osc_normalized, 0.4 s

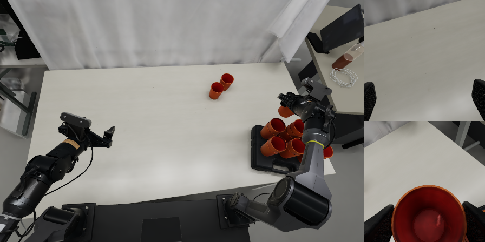R 347 -528 280, 60 -39 -70, -55 -83 -1, 68. L 283 202 241, 77 -27 -58, -34 -94 0, 98. Camera -1 2 865, 43 -13 -90, -7 -99 11

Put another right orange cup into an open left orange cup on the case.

[-0.566, -0.244, 0.087, 0.001, 0.003, -0.382, 0.47, 0.000, 0.000, 0.000, 0.000, 0.000, 0.000, -0.99]
